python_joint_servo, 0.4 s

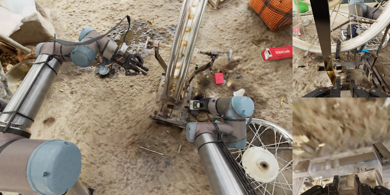R joints -82 -112 -115 -28 117 -56, 585 -228 71, 18 49 -85, -93 36 1, 31. L joints -84 -127 -66 -103 37 -58, 689 23 220, -18 -82 -55, -98 21 1, 20. Camera 365 -77 851, 29 11 -95, 15 -99 -7
right.servo_j([-1.429, -1.954, -2.001, -0.481, 2.049, -0.984])
right.gripper.move(0.031)
left.servo_j([-1.471, -2.222, -1.154, -1.794, 0.648, -1.016])
left.gripper.move(0.020)

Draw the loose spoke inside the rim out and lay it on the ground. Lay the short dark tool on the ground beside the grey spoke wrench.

right.servo_j([-1.369, -2.019, -1.950, -0.436, 2.031, -0.919])
left.servo_j([-1.537, -2.544, -0.552, -2.087, 0.550, -1.026])
left.gripper.move(0.019)
